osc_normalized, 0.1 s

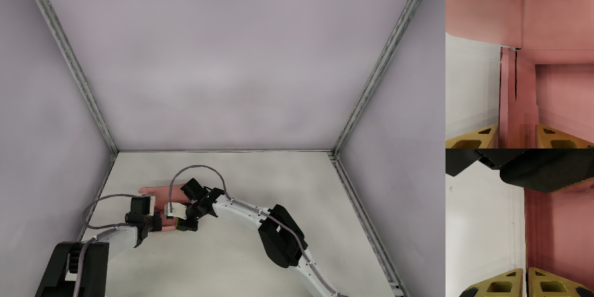R 325 204 40, -7 66 -75, 100 10 -1, 2. L 355 307 35, 60 5 -80, 9 -100 1, 21. Camera -73 42 861, 70 -2 -71, -1 -100 1

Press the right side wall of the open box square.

[0.000, 0.000, 0.000, 0.000, 0.000, 0.000, 1.00, 0.000, 0.000, 0.000, 0.000, 0.000, 0.000, 0.64]
